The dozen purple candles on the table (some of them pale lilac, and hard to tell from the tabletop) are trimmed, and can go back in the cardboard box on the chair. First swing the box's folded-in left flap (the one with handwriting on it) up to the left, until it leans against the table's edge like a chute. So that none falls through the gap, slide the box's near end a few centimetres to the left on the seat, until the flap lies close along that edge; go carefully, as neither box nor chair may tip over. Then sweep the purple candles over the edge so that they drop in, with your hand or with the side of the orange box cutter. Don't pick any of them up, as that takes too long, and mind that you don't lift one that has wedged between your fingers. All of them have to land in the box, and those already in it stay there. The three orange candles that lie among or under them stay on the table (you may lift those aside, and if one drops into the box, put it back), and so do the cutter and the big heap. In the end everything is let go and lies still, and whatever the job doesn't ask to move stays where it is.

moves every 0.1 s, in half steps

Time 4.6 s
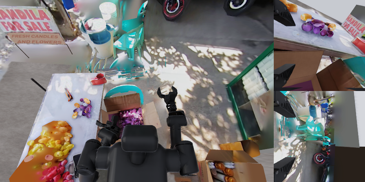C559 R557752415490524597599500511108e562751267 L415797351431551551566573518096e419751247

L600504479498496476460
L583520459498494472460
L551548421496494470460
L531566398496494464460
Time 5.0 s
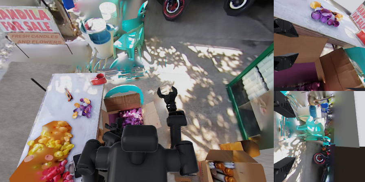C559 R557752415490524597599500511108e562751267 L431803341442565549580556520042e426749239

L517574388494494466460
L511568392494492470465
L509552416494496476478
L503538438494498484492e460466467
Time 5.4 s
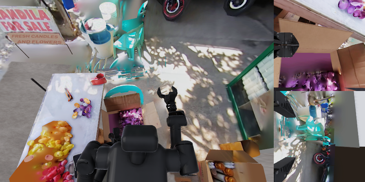C559 R557752415490524597599500511108e562751267 L434815323455577545589539522000e419739224

L498518470498498494500e472484490
L496506488
hold
hold
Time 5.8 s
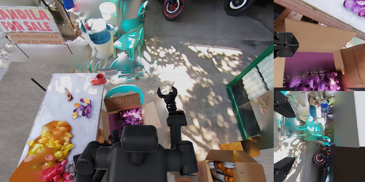C559 R557752415490524597599500511108e562751267 L434816320456578544590538522000e416737223

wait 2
L480502492
L462502486
L456504489
L462502498
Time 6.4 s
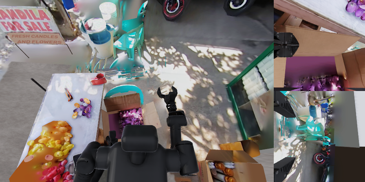C559 R557752415490524597599500511108e562751267 L427817319456578544590538522000e412734221

L466500506e470492508
L470500512e472496512
L464498516
L456498517
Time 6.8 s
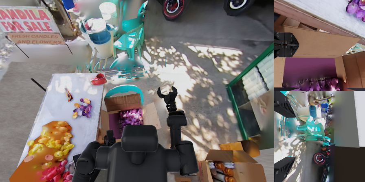C559 R557752415490524597599500511108e562751267 L423817320458579544591536522000e408734223

L456498517
L456500515
L454500515
L454500513
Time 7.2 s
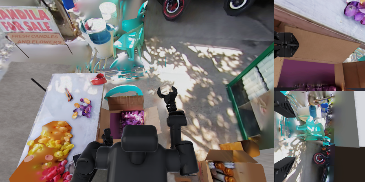C559 R557752415490524597599500511108e562751267 L418816324458579545591536522000e405733224

L452500513
L454502511
L464502506
L472502502498498506500
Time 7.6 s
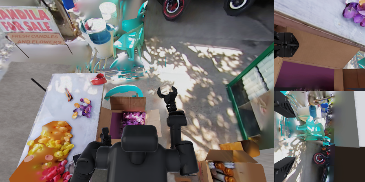C559 R557752415490524597599500511108e562751267 L415816325459580545591535521000e404733225

L494496500498498506500
L518490500500498506500
L516492500
L514498502
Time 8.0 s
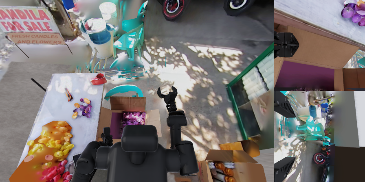C559 R557752415490524597599500511108e562751267 L417815325456579544590538522000e406735225

hold
hold
L516482510
L534464520
L527440540510492486500
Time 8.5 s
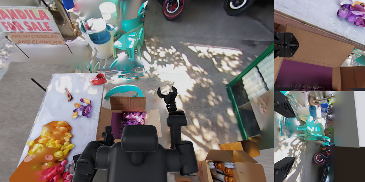C559 R557752415490524597599500511108e562751267 L421810328457579544590536523000e408737226

L507428550518486472500
L477412564526482464500
L465402570531478460500
L437406571516482470500
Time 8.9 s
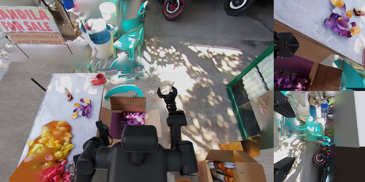C559 R557752415490524597599500511108e562751267 L419794340473581552592506538000e408736226

L419418567502492480500e453526569
L389422575494498492540e415520605
L377438566486502496540
L375440570486502496540
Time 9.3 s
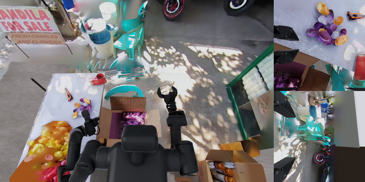C559 R557752415490524597599500511108e562751267 L401780352483588545593500537032e392737245

L377444566484502496540
L389452557482502496540e377394584
L397458551484502496540e395380573
L424472533486502498540
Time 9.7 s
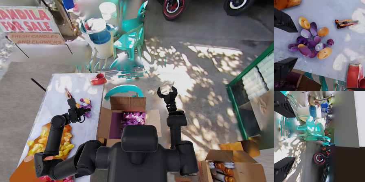C559 R557752415490524597599500511108e562751267 L380771363487593535594500534081e371719262

L446482521490500498532
L476492512496500498520
L492496504498500498509
hold
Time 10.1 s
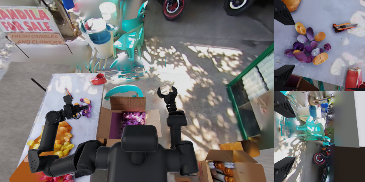C559 R557752415490524597599500511108e562751267 L375769365488594532594501534108e367713266

hold
hold
hold
L508508526498486498460
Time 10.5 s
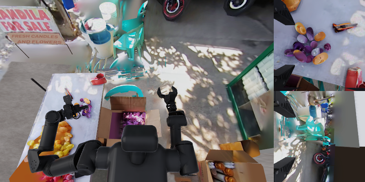C559 R557752415490524597599500511108e562751267 L375769366488594531593500536106e367712268

L511516550494472496460
L517524578490458494460
L521530598488448492462e506474616
L517530594488450494477e536526616
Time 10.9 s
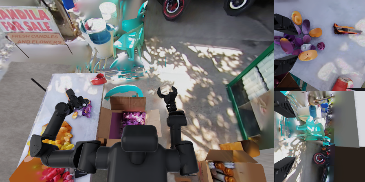C559 R557752415490524597599500511108e562751267 L378774381485597521578499562058e367708283

L519526594488452494487e559554615
L521516570494472494500
L507512540498486498500
L494522516498494500500
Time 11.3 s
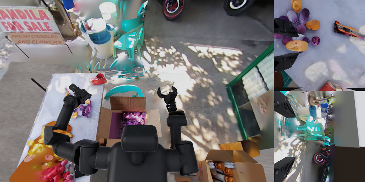C559 R557752415490524597599500511108e562751267 L381778393484598514566500575050e374715297

L496530506e496486508
L492532504e492482504
L490530502
L496518500500498502478
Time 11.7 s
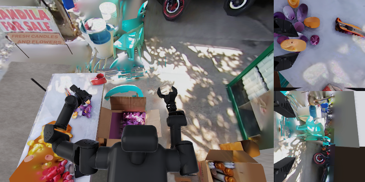C559 R557752415490524597599500511108e562751267 L380784394484598514565500576047e374714299

L498506500500500500478
L500502500500500500483
L498502500500500500488
L498502498500500500488
L500502498500500500488
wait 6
L498480500
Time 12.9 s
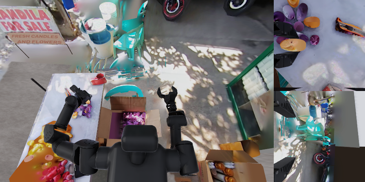C559 R557752415490524597599500511108e562751267 L380784394484598513565500576040e374713298

L498458500
L484444502
L470444502504500502490
L438466493506498506490e468452478
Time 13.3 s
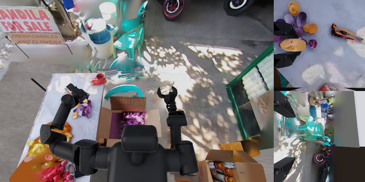C559 R557752415490524597599500511108e562751267 L375776393483598514565500576040e371709296

L418486487510500510490e464446466
L390496475510498516490
L384502470510500516490
L374504470510498516490
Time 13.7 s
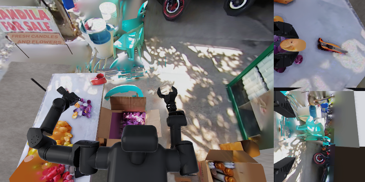C559 R557752415490524597599500511108e562751267 L353776388474594522565501576040e364698288

L372506470510498516490
L372508468510498518490
L372510466510498518490
L372510464510498518490
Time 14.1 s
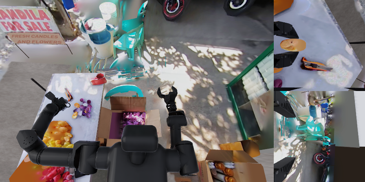C559 R557752415490524597599500511108e562751267 L328778383463588530565502576040e361688283

L370510464510498518490
L374510466510498516490
L376510466510498516490
L400516475508498514490
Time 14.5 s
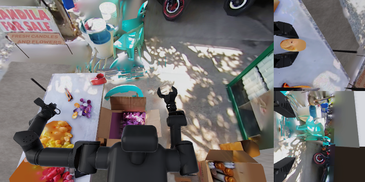C559 R557752415490524597599500511108e562751267 L303780376453581536564503577040e361686282

L424526479506496508490
L456542489
L466544494
L486534504
